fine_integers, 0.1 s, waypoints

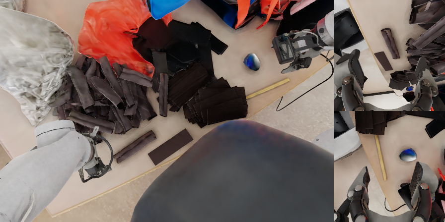R 243 -461 188, 23 42 -88, 90 -44 3, 73. L 369 112 156, -2 -9 -100, 93 -38 2, 87. Camera 184 15 989, 18 -15 -97, -64 -77 0
24263,-46120,18829,-24012,-15076,-6305,7271,36895,11199,15566,25542,17114,-1070,8694

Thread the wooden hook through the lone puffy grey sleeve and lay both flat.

21251,-48439,16195,-22484,-15495,-6757,6508,35912,9234,13178,24710,19046,-231,8232
